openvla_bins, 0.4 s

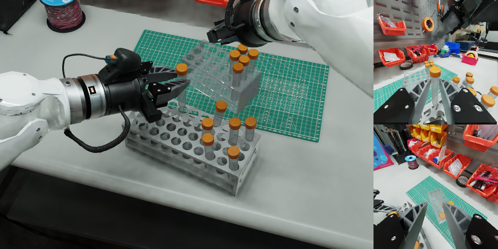R 76 -162 795, -32 -10 94, 89 -37 27, 31. L -10 -78 816, 85 -20 48, 47 70 -54, 15. Camera 765, 0 -60 -80

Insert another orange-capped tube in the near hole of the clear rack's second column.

108 127 82 128 122 119 101 149 85 100 128 128 128 0
